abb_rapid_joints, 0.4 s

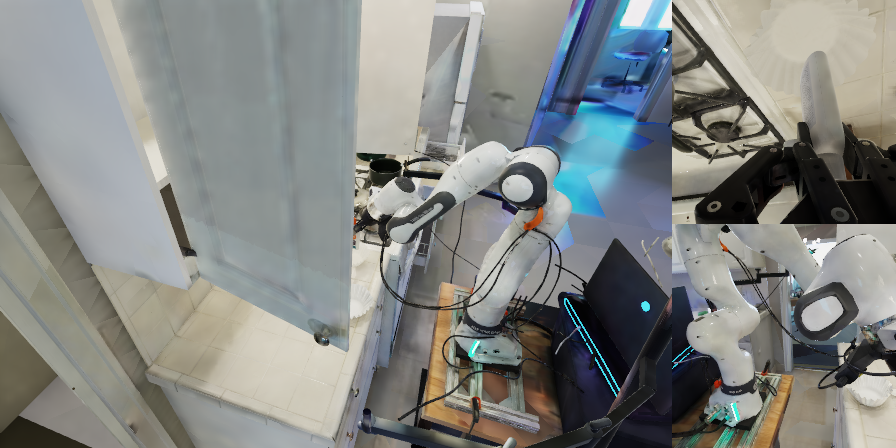R joints -13 -12 -9 -154 -13 176 11, 506 -182 165, 52 -19 -83, 35 94 0, 27. Camera 230 888 1041, 25 -75 -61, -95 -31 0
MoveAbsJ [-12.7,-12.3,-9.5,-153.9,-13.3,176.2,11.4], vmax, fine, tool0;
g_MoveTo 26.7;

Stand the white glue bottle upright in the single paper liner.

MoveAbsJ [-12.5,-11.2,-9.8,-153.1,-12.9,175.6,11.4], vmax, fine, tool0;
g_MoveTo 0.0;
